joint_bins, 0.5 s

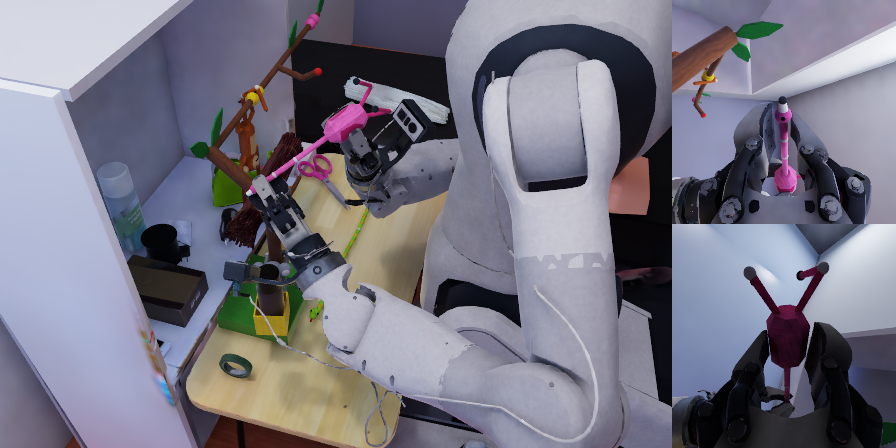R joints -94 -86 51 -90 -109 -11 -68, 262 93 457, 8 50 86, 74 -61 28, 38. L joints 112 -47 -66 -109 -71 -40 -31, 366 183 392, 74 -49 45, -4 64 77, 14. Camera 53 802 957, 22 -69 -69, -95 -30 0

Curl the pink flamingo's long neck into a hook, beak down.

124 132 129 116 126 126 142 0 141 112 107 123 201 118 163 0
